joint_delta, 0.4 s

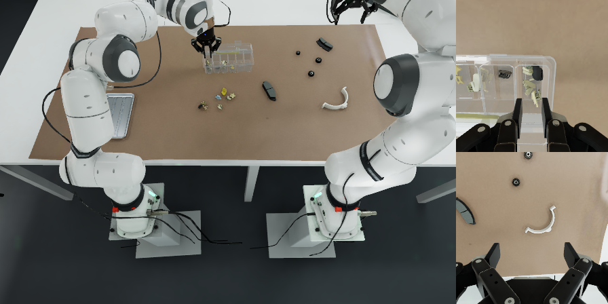R joints -1 -5 1 -99 -3 91 4, 520 -410 337, -6 -6 -100, -3 -100 6, 87. L joints -5 35 -29 -85 19 116 141, 644 121 76, 0 0 -100, -7 100 0, 25. Camera -302 3 987, 43 2 -90, 1 -100 -2

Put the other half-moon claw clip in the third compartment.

R500500500500500500500501 L510463488470488494478529
